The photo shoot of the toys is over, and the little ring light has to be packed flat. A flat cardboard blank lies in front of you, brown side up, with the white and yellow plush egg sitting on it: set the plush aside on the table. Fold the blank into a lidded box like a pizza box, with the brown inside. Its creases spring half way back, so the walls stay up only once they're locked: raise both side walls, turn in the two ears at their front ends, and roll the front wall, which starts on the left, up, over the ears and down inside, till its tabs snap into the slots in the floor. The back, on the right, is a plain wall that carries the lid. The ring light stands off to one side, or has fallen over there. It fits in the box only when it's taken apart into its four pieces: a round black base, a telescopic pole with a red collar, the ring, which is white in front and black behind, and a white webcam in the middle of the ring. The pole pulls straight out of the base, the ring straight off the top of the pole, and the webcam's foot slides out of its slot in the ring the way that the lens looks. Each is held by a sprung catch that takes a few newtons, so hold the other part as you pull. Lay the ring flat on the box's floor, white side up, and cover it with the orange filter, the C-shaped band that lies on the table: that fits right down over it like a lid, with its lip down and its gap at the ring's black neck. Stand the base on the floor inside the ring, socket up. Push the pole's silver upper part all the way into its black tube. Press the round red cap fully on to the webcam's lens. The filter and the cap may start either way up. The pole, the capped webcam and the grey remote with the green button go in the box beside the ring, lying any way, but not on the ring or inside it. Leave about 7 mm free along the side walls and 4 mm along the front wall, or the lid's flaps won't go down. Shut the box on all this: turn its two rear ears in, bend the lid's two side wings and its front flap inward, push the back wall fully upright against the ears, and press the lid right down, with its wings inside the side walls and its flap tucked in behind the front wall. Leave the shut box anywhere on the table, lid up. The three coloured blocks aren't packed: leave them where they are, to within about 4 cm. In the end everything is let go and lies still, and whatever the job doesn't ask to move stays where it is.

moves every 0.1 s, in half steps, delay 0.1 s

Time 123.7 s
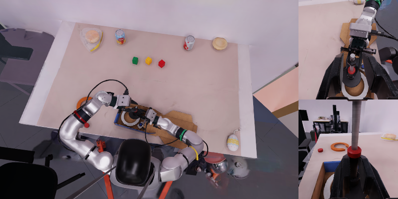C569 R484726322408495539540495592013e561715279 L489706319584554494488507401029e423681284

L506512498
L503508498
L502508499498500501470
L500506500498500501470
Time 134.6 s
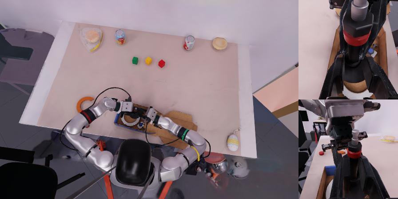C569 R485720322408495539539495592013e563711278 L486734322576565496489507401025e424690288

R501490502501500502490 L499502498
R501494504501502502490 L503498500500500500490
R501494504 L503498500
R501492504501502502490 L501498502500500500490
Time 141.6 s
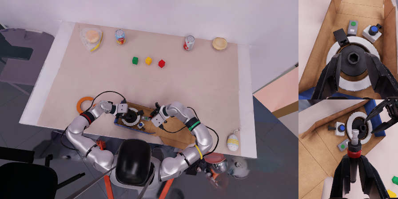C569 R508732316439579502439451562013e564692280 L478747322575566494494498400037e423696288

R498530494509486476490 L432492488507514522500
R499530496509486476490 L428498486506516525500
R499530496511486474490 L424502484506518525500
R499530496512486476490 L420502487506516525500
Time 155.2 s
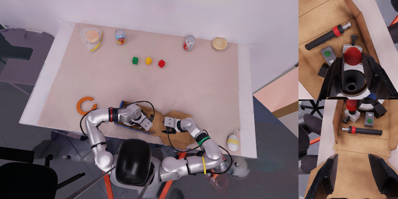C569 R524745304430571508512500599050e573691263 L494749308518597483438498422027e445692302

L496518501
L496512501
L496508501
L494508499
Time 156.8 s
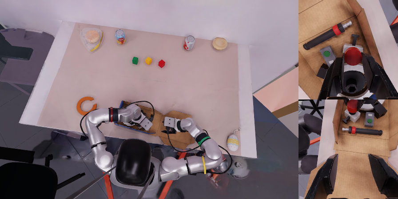C569 R524745304430571508512500599050e573691263 L493751309518597483438498421027e445693302

L499496498
L499496498
hold
hold
hold
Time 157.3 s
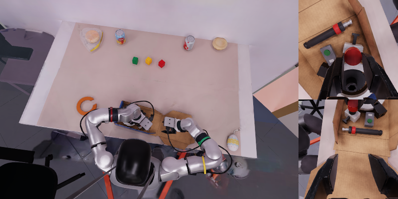C569 R524745304430571508512500599050e573691263 L493750309518597484439498421027e445693302

hold
L500500497
L500502497
L499504498
L499506498
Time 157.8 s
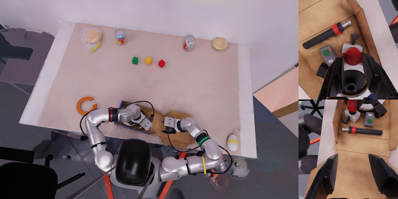C569 R524745304430571508512500599050e573691263 L493750309518597483439497421027e444693302

L499508498
L499510498
L499512498
L499510498
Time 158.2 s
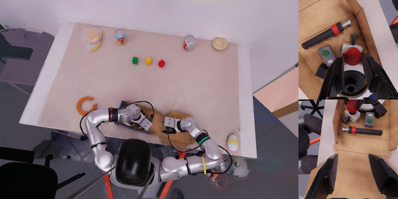C569 R524745304430571508512500599050e573691263 L493751309518597483439498421027e444693302

L500506500
L500504500
L500504500
L502504499
L500504500
hold
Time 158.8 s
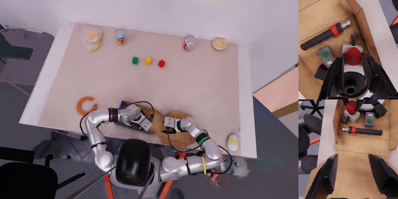C569 R524745304430571508512500599050e573691263 L493751308518597483439497421027e444693302

hold
hold
hold
hold
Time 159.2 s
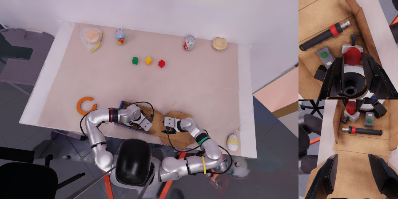C569 R524745304430571508512500599050e573691263 L493752308518597483438497421027e444694302

hold
L499506498500498503490
L496510498
L496514498
L497510500
L496508501
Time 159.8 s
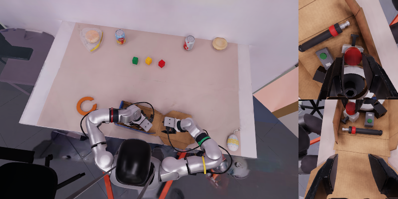C569 R524745304430571508512500599050e573691263 L493753308517597483438497421027e445694302

L496508501
L494508499
L494508499
L496508498
L496508501
L496508501
L494512495497498502490
L490516493495498504490
L490516493
L490514493
L490514493496498505490
L491514492496498505490
L491514492
L491514492
L492514493
L492514493
L495506496498498501490
L500496500502498499490
L500496500502500499514
L500498500500498500510
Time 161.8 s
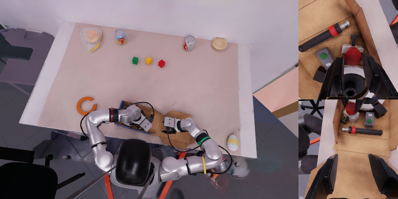C569 R524745304430571508512500599050e573691263 L493753308517597483438497421027e445694302

L498498501500498500508
hold
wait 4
L500466500
L500434500
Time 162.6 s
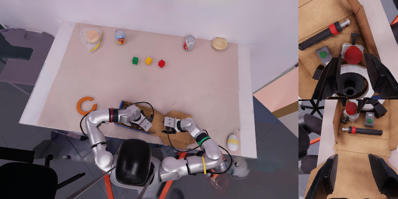C569 R524745304430571508512500599050e573691263 L493752308517597484439497421036e444693301

L472442506505504504500
L444470512508508507500
L433490514509510508500
L430496519511514512500
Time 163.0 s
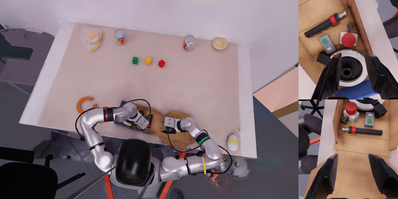C569 R524745304430571508512500599050e573691263 L486744310515598486439498421036e439688299

L427498519512516513500
L423500520515514514500
L423502520515514514500
L421502521515514514500
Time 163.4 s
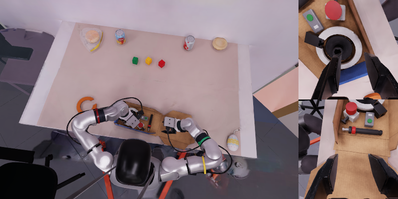C569 R524745304430571508512500599050e573691263 L473743314508599493434500425036e431686294

L421502521512514513500
L420506519512514513500
L417508519512514513500
L417508519511512512500
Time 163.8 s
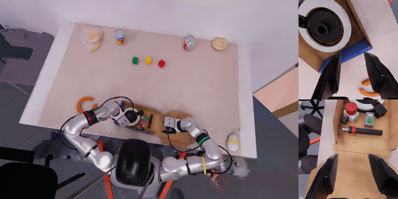C569 R524745304430571508512500599050e573691263 L460743317501600501428501430036e425685288

L417510519510512513500
L417512519511512512500
L417514519511510512500
L417516516510510513500
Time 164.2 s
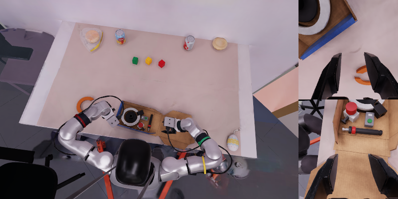C569 R524745304430571508512500599050e573691263 L446744320495600508424502435036e420685282

L415518516510510513500
L415516516508510511500
L415518513508510511500
L413520514508508511500
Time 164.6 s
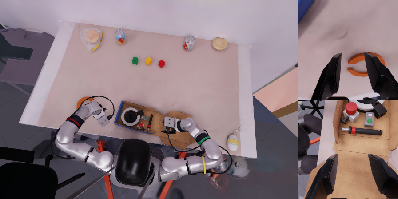C569 R524745304430571508512500599050e573691263 L432746324490598516420502440036e418686278

L412520513508508511500
L412518513508508511505
L411518511508508511505
L414518509507506512500
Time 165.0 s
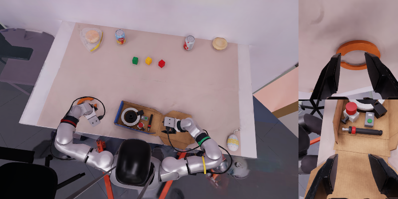C569 R524745304430571508512500599050e573691263 L419749327487596523417502445039e417686277

L435514503504504509500
L447514502503502508500
L453514500502502506500
L453512500502502509500
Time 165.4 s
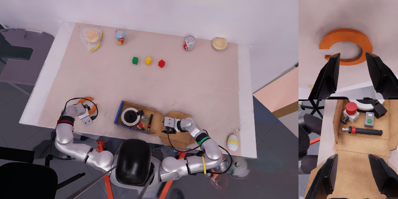C569 R524745304430571508512500599050e573691263 L409750329484595528415501448041e417687277

L460510500500502507500
L463510497499502506500
L468510497
L471510494499500506500
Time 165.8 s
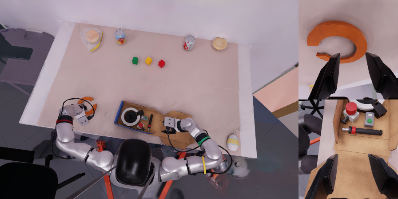C569 R524745304430571508512500599050e573691263 L404751330483594531414501450041e417688278

L472510493499500506500e497514500
L471510494
L474500502
L485496506
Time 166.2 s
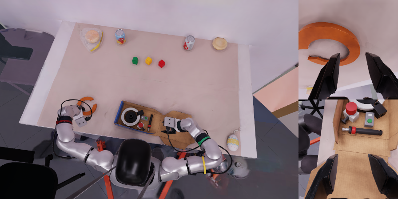C569 R524745304430571508512500599050e573691263 L401753329482594530413499450041e417690278

L488502497
L490502497
L491502494
L491502494
